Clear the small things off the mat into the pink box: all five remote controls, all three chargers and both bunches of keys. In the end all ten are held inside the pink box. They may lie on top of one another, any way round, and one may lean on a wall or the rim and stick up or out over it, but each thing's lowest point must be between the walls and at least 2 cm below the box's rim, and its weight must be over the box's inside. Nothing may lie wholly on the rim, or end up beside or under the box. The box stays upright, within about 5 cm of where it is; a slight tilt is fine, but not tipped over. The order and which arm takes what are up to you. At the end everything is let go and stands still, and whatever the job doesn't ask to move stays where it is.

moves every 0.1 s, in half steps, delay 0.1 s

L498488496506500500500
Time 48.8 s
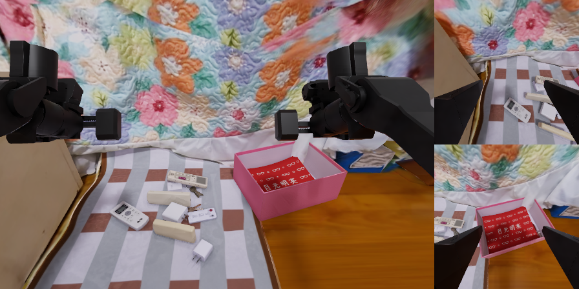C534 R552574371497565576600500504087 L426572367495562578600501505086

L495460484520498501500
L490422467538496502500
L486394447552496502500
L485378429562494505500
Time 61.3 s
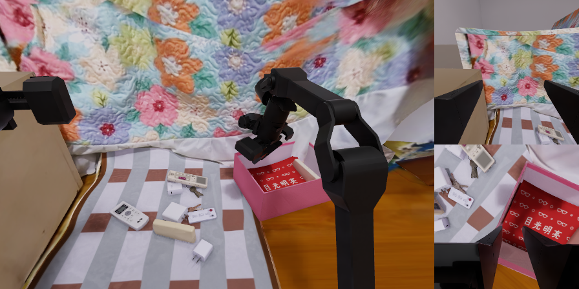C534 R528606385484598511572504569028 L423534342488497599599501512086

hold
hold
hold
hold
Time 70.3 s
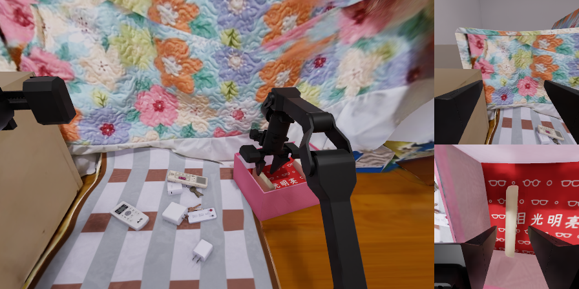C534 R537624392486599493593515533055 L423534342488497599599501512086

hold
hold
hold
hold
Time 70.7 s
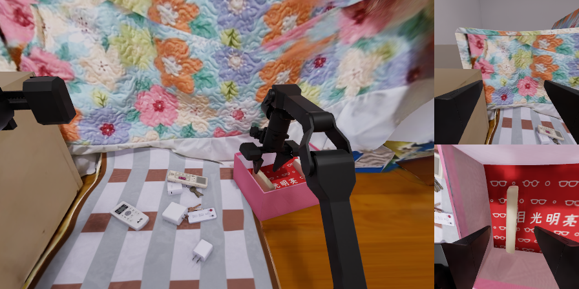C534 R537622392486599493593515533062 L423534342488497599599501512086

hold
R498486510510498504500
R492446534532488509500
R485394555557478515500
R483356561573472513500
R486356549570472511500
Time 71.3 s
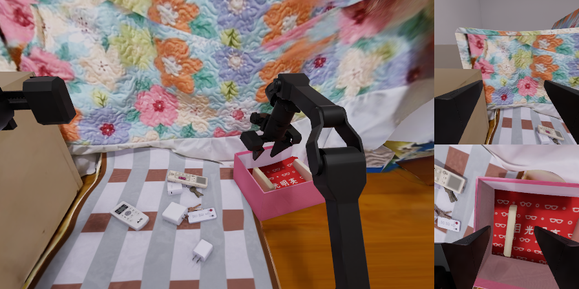C534 R534609400479596517588511546062 L423534342488497599599501512086

R493396530548482504500
R498454510520492501500
R500492502
hold
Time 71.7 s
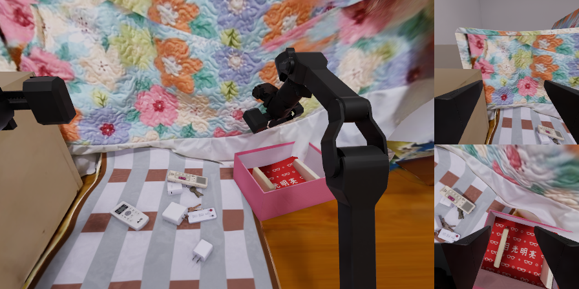C534 R533592406472587541582499557062 L423534342488497599599501512086

hold
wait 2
R470520507500488500500
R391576519498460496500
R299640517496426494500
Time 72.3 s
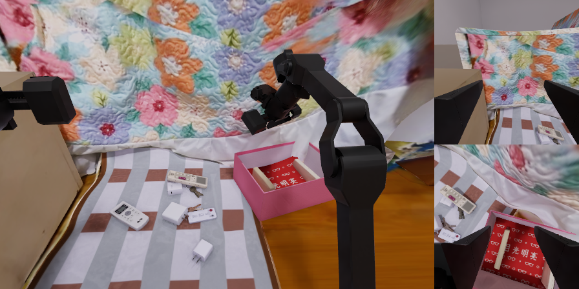C534 R529595407470587539579499561062 L423534342488497599599501512086

R248682490496408492500
R266676461498414494500
R342622457500442498500
R435552479500476500500
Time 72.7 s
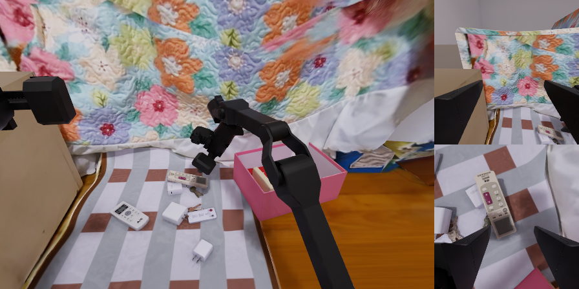C534 R484628403458589515533500594062 L423534342488497599599501512086

R492508500
R504496504
hold
hold
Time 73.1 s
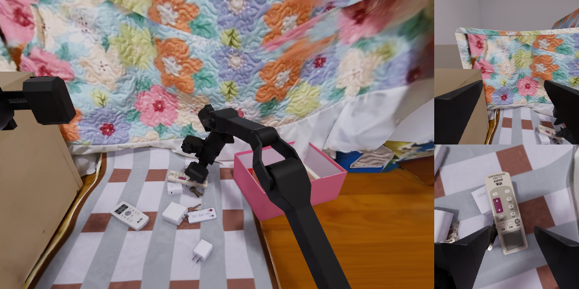C534 R480632402457589513528500596062 L423534342488497599599501512086

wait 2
R496500500500500500516
R492502502500502500516
R488504499500500500506
R490506500
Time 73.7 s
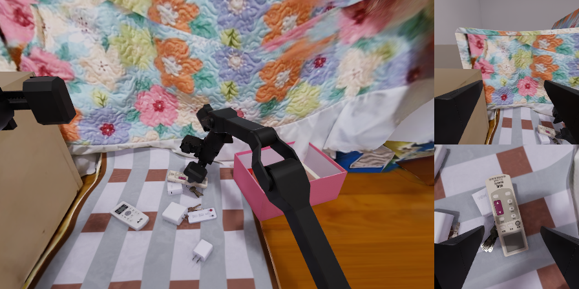C534 R479632402457589513528500596080 L423534342488497599599501512086

R494512500
R498518500
R500522502
R500522502
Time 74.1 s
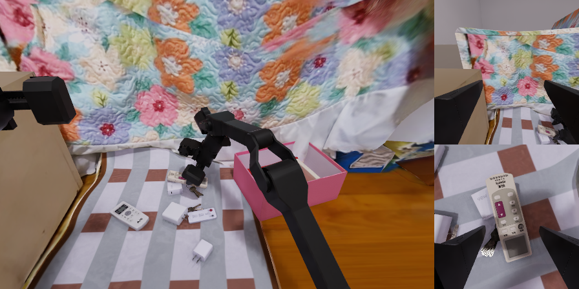C534 R478635401457589513528500596077 L423534342488497599599501512086

R500524500
R500522500
R500514500
R500510500500500500460
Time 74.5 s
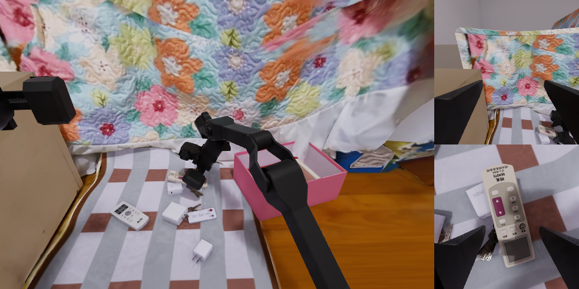C534 R478639402457589513528500596077 L423534342488497599599501512086

R500508500500500500460
R500506500500500500460
R500502500500500500460
R500502500500500500460
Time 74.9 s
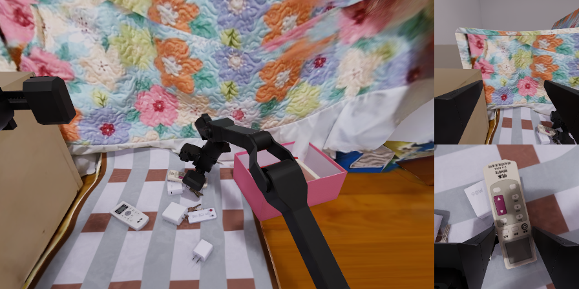C534 R478640402457589513528500596048 L423534342488497599599501512086

R500502500500500500460
R500496498
R500488498
R500478500
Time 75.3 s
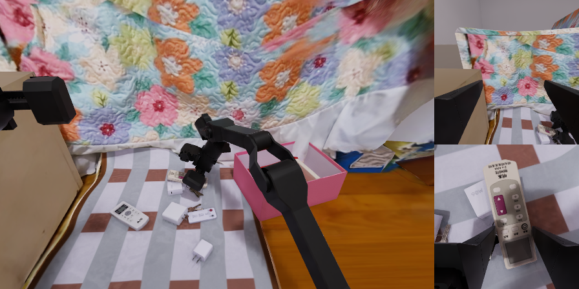C534 R478639401457589513528500596047 L423534342488497599599501512086

R502470502
R500468500
R500468500
R500480500
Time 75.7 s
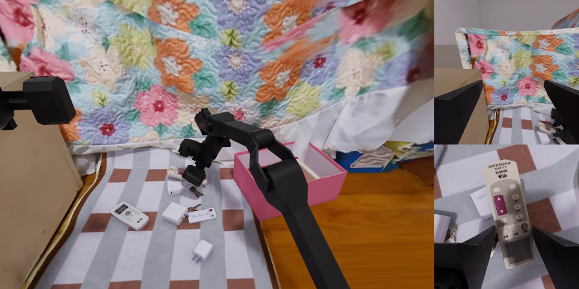C534 R478634401457589512528500596047 L423534342488497599599501512086

R500492500
hold
hold
hold
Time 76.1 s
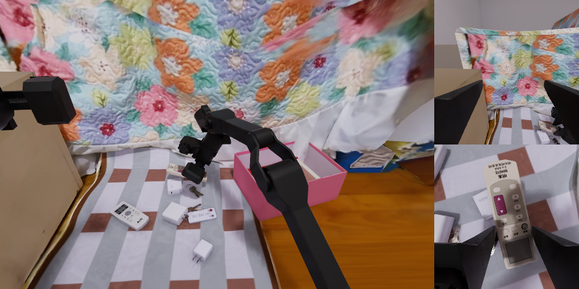C534 R478633401457589513528500596047 L423534342488497599599501512086

R500478502504502502490
R500430500512506509490
R500374496521510517490
R503344488525512521490
R507354482523512521490
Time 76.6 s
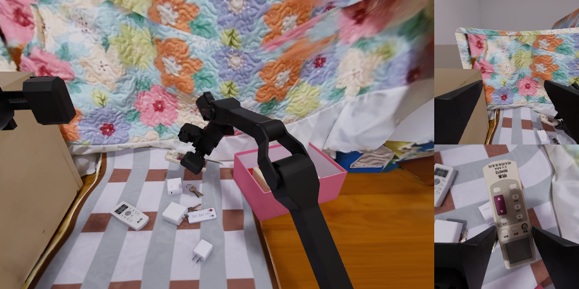C534 R478616402452584523533493594047 L423534342488497599599501512086

R507404482515508515490
R504458492508504506490
R502492498
R500502500
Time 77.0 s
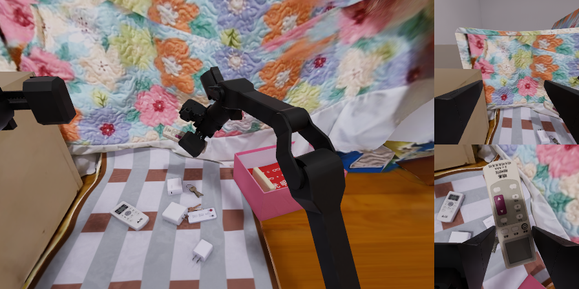C534 R479599400446577534539487591047 L423534342488497599599501512086

hold
hold
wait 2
R524504507496508498490
R587518526490530492490
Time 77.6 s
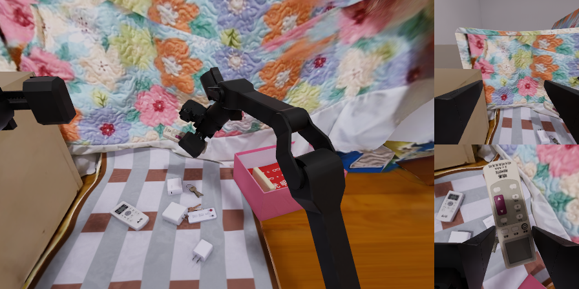C534 R479600400447577534539487591047 L423534342488497599599501512086

R670534542483560485490
R740546539477586481490
R778550513475598479490
R781546479477600479490
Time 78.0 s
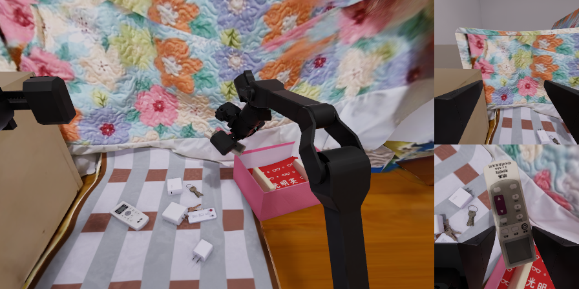C534 R516606405473587542573490567047 L423534342488497599599501512086

R755540452479592481490
R699532441483576483490
R618518453488548489490
R547508478496518496490
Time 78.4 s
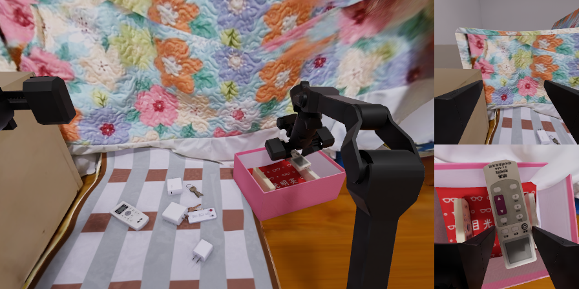C534 R559612397507593536597485521047 L423534342488497599599501512086

R508500496
hold
hold
hold
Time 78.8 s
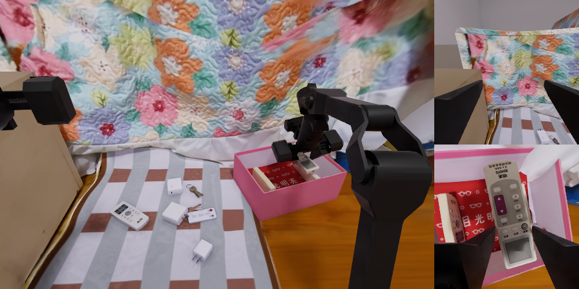C534 R564613394511593534598483514047 L423534342488497599599501512086

hold
R496520508
R485570523500502502490
R477612531
R479600523
R490546510
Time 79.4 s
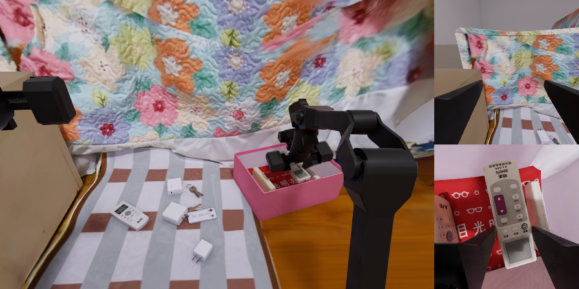C534 R561627398510594534598484514047 L423534342488497599599501512086

R498508502
hold
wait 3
R500510502
R500520500
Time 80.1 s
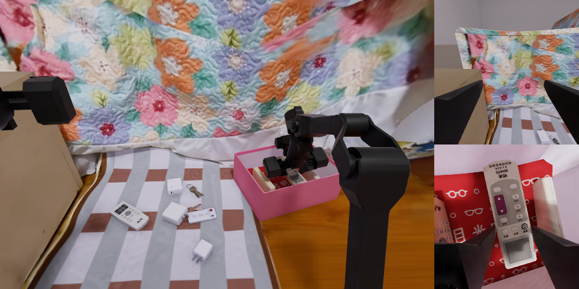C534 R560631398511593534598484514047 L423534342488497599599501512086

R500520500
R500516500
R500514500
R500512500500500500520
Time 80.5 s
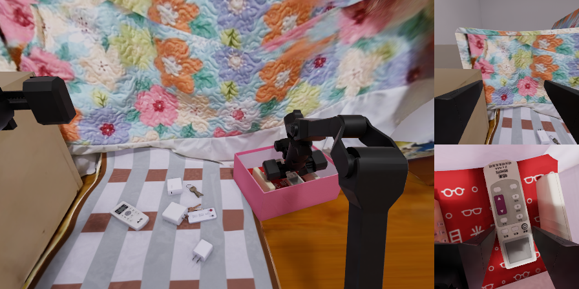C534 R560634398511593534598484514047 L423534342488497599599501512086

R500508498500500500520
R500496500500500500519
R500490498
R500478500
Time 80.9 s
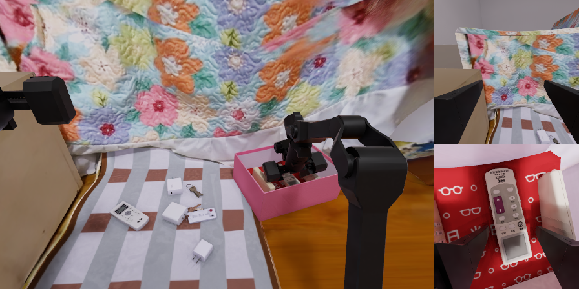C534 R560635398511593534598484514066 L423534342488497599599501512086

R500474498
R500470500500500500510
R500470500500500500510
R500482498
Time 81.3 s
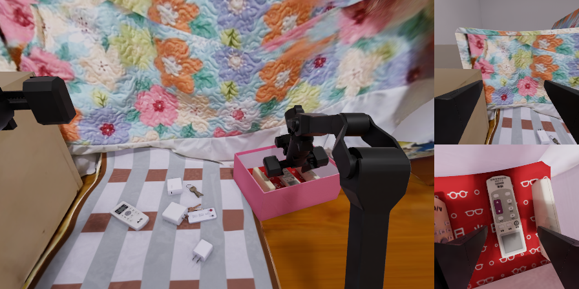C534 R560629398511593534598484514074 L423534342488497599599501512086

R500496498
hold
hold
hold
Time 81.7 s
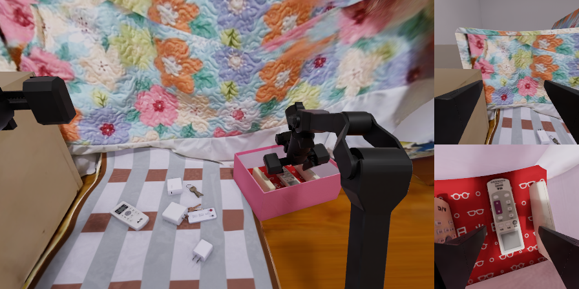C534 R560628398511593534598484513075 L423534342488497599599501512086

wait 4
R480486503500496500500
R429448511504488502500
R371402510508476504500
R340378493508468504500
R355386477506470504500
